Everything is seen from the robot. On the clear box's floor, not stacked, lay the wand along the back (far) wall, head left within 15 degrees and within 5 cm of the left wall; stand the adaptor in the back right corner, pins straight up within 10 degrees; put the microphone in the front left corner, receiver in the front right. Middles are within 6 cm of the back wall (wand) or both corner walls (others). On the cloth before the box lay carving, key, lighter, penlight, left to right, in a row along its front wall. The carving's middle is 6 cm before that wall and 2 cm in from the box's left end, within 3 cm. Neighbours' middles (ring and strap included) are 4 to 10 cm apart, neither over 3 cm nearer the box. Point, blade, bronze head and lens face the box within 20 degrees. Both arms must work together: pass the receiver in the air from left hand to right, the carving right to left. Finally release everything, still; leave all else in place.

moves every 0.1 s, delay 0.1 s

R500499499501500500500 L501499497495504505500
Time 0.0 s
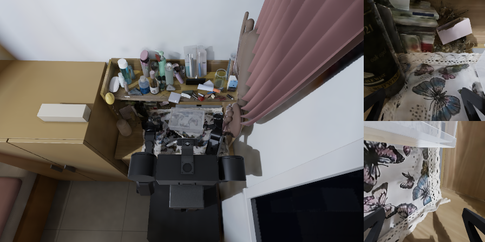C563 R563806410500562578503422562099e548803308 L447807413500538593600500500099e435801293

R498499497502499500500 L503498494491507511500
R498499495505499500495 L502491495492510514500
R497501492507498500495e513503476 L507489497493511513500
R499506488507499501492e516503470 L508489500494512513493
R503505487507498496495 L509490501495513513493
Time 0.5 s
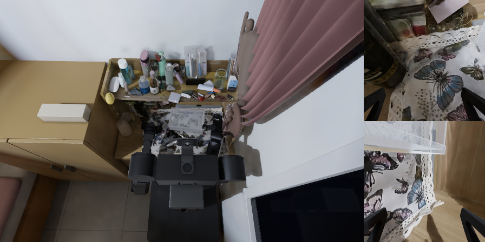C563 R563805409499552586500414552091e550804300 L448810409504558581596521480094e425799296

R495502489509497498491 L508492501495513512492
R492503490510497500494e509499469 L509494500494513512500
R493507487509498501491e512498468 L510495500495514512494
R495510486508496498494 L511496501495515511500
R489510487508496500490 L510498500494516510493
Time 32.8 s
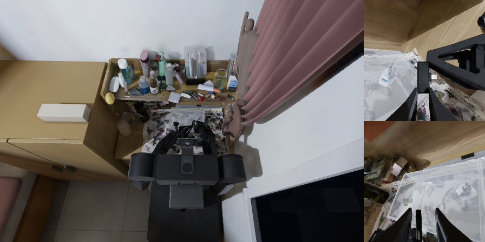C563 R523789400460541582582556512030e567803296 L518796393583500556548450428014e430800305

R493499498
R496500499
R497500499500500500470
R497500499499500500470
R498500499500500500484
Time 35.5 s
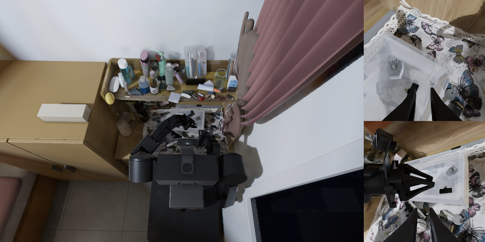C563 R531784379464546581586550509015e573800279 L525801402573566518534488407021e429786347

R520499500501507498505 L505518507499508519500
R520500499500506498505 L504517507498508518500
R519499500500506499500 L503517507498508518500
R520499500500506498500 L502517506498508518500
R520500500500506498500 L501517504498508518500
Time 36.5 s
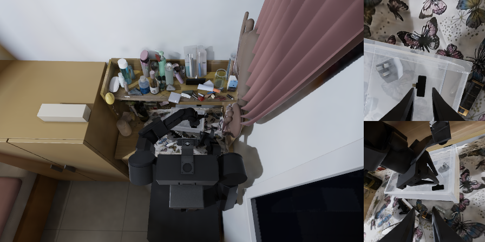C563 R533785378469548582589546507021e573799276 L528810405529596505508503400023e443767372

R519500501500505498500 L499512501498504511500
R519501502500505497500 L501509502498505511500e514474520
R519503502500505496500 L495512501496507516500e518467523
R518502502500505497500e495499492 L490510509500504514500
R517503501500505498500e495499492 L497507505499499504500
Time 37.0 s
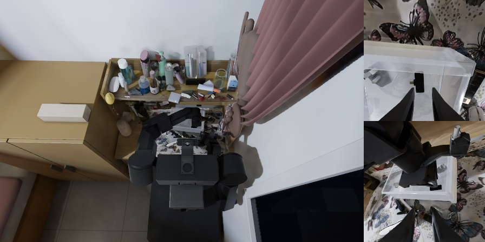C563 R534785377470549582590543507021e573799275 L529811405509600501495501400023e449758378

R518502502500506499500 L495509501498498502500
R517502502500505499500 L494509500498498502500
R517500503500505499500 L494509500
R517501502499505499500 L496509499
R511501502500503500500 L496508500
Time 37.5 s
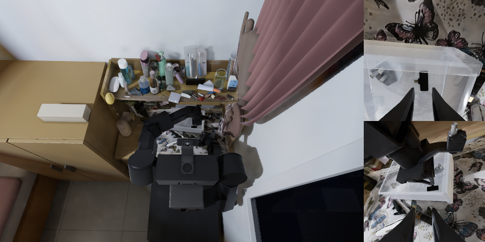C563 R537786378473549583591542504021e572799274 L529812406508600500496501400023e451757379

R506500501 L497506499
R503501500 L499504498
L499503498
L499502498
hold
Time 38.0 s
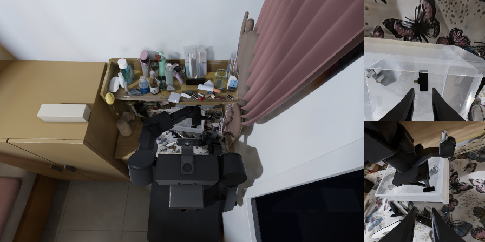C563 R538786378475549583591542503021e572799273 L528813405508600500497500400023e451757379

hold
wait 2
L501503500500500500506
L501506499500501500506
L500508500e501489506
L501509500e502485508
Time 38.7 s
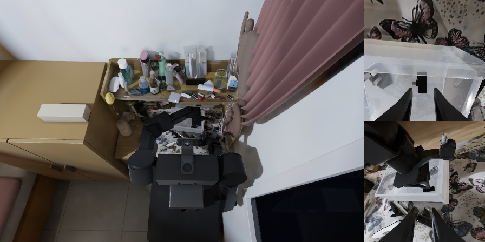C563 R538786378475549583591542503021e572799273 L529816403510599497496498400028e451757379

L497505506502500502500
L498499511503499501500
L499501508
L499503508e503485508
L499505507e504484508
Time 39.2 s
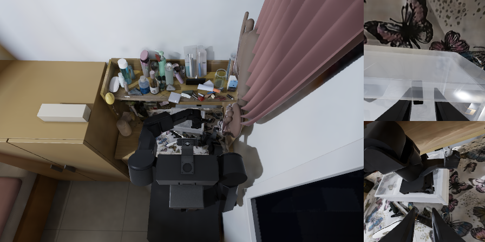C563 R538786378475549583591542503021e572799273 L530821402509600497496497400028e452755381

L496501510503501502500
L498501510
L499502508
L500504506
L501504505e506492504
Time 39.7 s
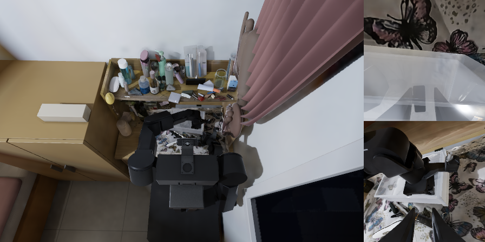C563 R538786378475549583591542503021e572799273 L529824404508600498496498400028e453753382

L501502504e506490505
L500501506
L501503506
L500500500500500500500
L500500500
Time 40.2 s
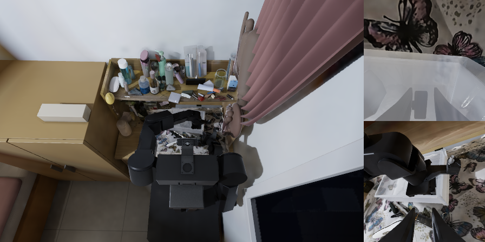C563 R538786378475549583591542503021e572799273 L529825403509600498495499400028e454751382

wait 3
L500499500
L500499500500500500478
L500499500500500500478
L500499500500501500489
L500499500500501499492
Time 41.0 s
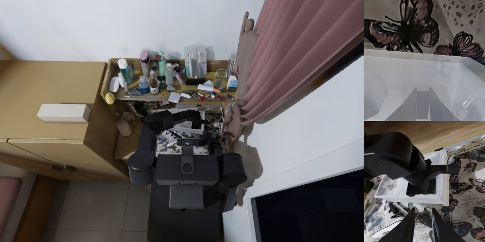C563 R538786378475549583591542503021e572799273 L529825403509600498496499400015e454751382

L500499500500500500492
L500499500500500500492
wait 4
L501495503
L501490505
L501482505
L501473507
L505467505504507493490
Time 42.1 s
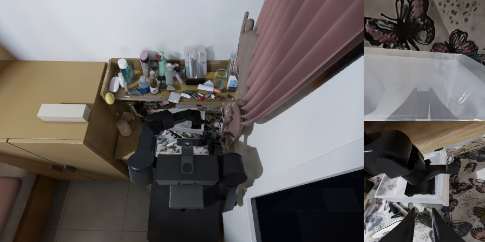C563 R538786378475549583591542503021e572799273 L529822402507600496495496400015e453749383

R501500500499500499500 L504467505506514488490
R501500499499499498500 L498470506508515488490e477481506
R501498501 L498472506508514488490
R501498501500500497500e497501503 L499473503510516489490
R501499500499499497500 L499477499509515489490
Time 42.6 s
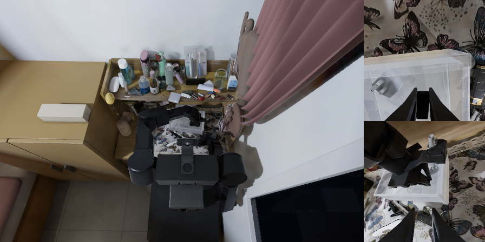C563 R539787377476551582592540502021e572799273 L530811403527596502470510405015e445744385

R500499499 L498478496509514489490
R501498500499500499500 L497478498511514489490
R502499499499500498500 L497478496512514488490
R502498500500500497500 L496480495512513488490
R502499500500500497500 L496484491513512488490
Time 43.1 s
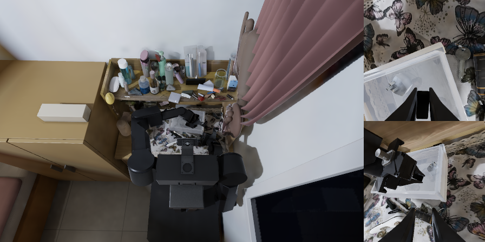C563 R539788377476553581592539502021e572799274 L528805401545589509452533419015e434742383

R501499500499499497500 L495488488513511488490
R501499500498499496500 L497491483511512487490
R500498502499499495500 L497494482511512489490
R497497504499497493500 L498494484512512490490
R493497504497496492500 L499493484512512490490e481510487
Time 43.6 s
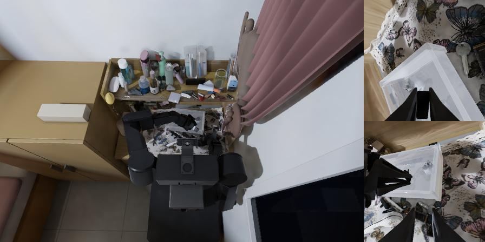C563 R541788377480558579595532500021e572800277 L527801398565574519446561443015e423744379

R489496507497494490500e493506524 L499496483511512491490e483510488
R483497507496492489500e492506527 L501496484511512491490
R479499507495493492500 L501494487513512492490
R474501507495491493500 L500496487514512493490
R473502507495490494500 L498500486513511493490
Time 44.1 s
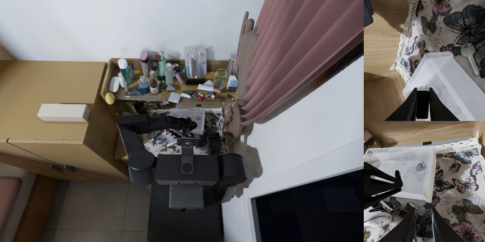C563 R540786381487567573599516504021e570802288 L527798393580557519447581476015e416746375

R473502507496490495500 L498501486513511493490
R473502507497491496500 L497502488514510494490
R471504506496491498500 L496503489514509495490
R472504506496491498500 L496503490514508495490
R474504505497492499500 L496504491513507495490
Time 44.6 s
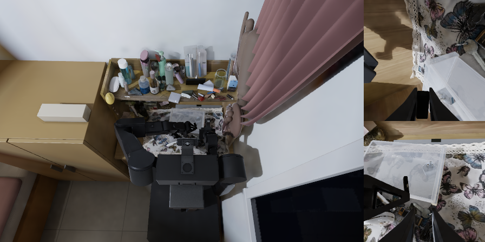C563 R535786385484570570599512510021e569803296 L526798389588544519454589506015e413748373

R478504502498493499500 L497504494508504497490
R478505499497493499500 L496505498509503497490
R478504500497492499500 L497503501513504496490
R478503500498493499500 L494509503509502498490
R480504500498493498500 L495509504512502497490
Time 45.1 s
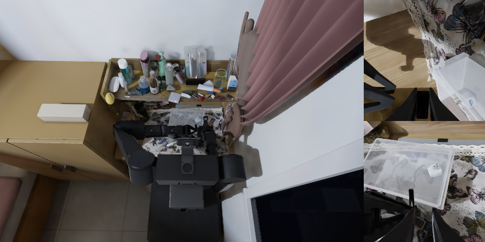C563 R532787388481571568598512514021e568803301 L527798385593533516464589528015e412750370

R479505499497492498500e504499515 L496506504516503495490e497514491
R481504500497493497500e506498517 L496508504516502494490e499516490
R484504499498493496500 L497508506516500493490
R489506497498494496500 L497505511509499497490
R490506496498495496500 L498504509
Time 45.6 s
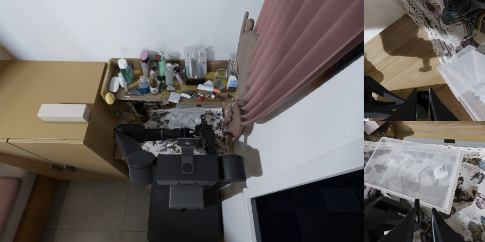C563 R529787389479573566598512518021e568803305 L526799385597519517475581553015e412755368

R489504496498495497500 L498501506
R489504496498495497500 L499499505
R489504496499495498500 L499499505
R493503497499497498500 L499499505
R496503498 L499500505
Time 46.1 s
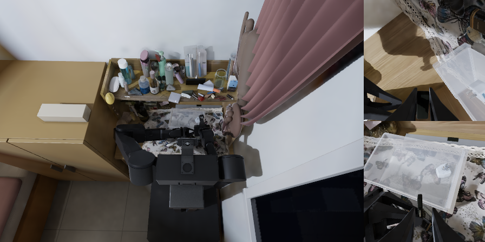C563 R526788388478574564597510521021e569803306 L526799386597519518474581553015e412755368

R497501499 L500501503
hold
hold
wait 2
R498504505
R495508510
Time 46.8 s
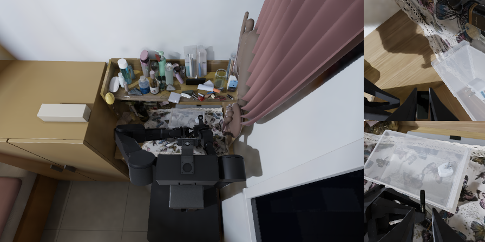C563 R526788389478574564597510522021e569802307 L526800387596519519474581552015e411755368

R495510509
R494509507
R494507505
R494506505
R494506504
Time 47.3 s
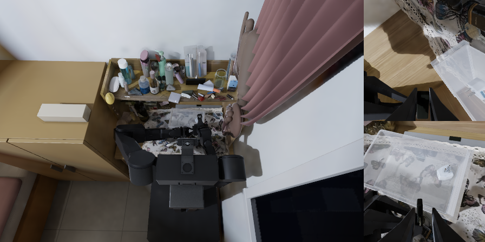C563 R525792393480575564597508521021e569802308 L526800387596519519474581552015e411755368

R494506505
R493506504
R494504502
R494502501e502499504
R494500501e503499504
